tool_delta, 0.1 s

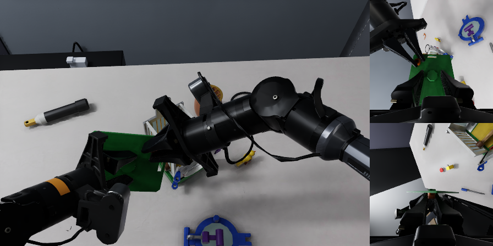R -52 463 279, -83 55 3, 52 80 -29, 16. L -100 485 255, 55 54 64, -20 82 -53, 40. Camera 719, 0 81 59, 100 0 0

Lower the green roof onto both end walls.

R499501500500500500484 L500500490500500500501
